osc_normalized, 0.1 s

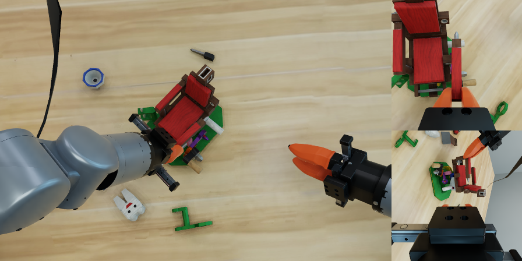R 248 -165 232, 52 65 -55, 48 31 82, 26. L 291 27 176, 28 -41 -87, -77 -63 5, 11. Camera 138 1 756, 30 -2 -95, -8 -100 0

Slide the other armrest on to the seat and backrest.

[0.000, 0.000, 0.000, 0.000, 0.000, 0.000, 0.43, 0.012, 0.002, -0.010, 0.007, -0.003, 0.022, 1.00]
